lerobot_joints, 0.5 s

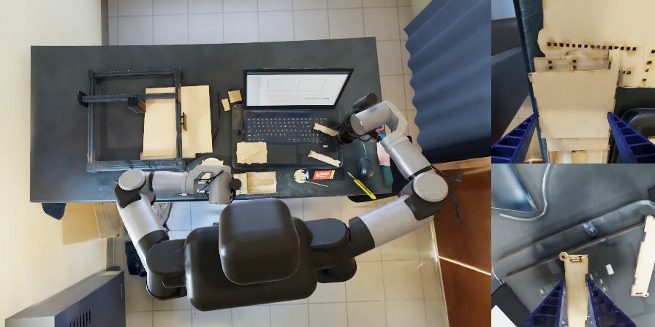R joints -48 -87 54 -92 -93 67 46, 352 -411 90, 1 0 -100, -88 48 -1, 28. L joints -60 39 -72 -127 58 91 -93, 201 51 43, 0 0 -100, 99 -10 0, 82. Camera 175 -14 1234, 9 -1 -100, -13 -99 0
{"right_j1.pos": -47.9, "right_j2.pos": -87.4, "right_j3.pos": 53.9, "right_j4.pos": -92.5, "right_j5.pos": -92.9, "right_j6.pos": 67.1, "right_j7.pos": 46.3, "right_grip.pos": 27, "left_j1.pos": -60.2, "left_j2.pos": 39.4, "left_j3.pos": -72.4, "left_j4.pos": -127.4, "left_j5.pos": 57.8, "left_j6.pos": 91.0, "left_j7.pos": -93.2, "left_grip.pos": 79}

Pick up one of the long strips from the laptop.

{"right_j1.pos": -47.9, "right_j2.pos": -87.4, "right_j3.pos": 53.9, "right_j4.pos": -92.5, "right_j5.pos": -92.9, "right_j6.pos": 67.1, "right_j7.pos": 46.3, "right_grip.pos": 0, "left_j1.pos": -60.2, "left_j2.pos": 39.2, "left_j3.pos": -72.6, "left_j4.pos": -126.9, "left_j5.pos": 57.5, "left_j6.pos": 90.7, "left_j7.pos": -93.2, "left_grip.pos": 45}
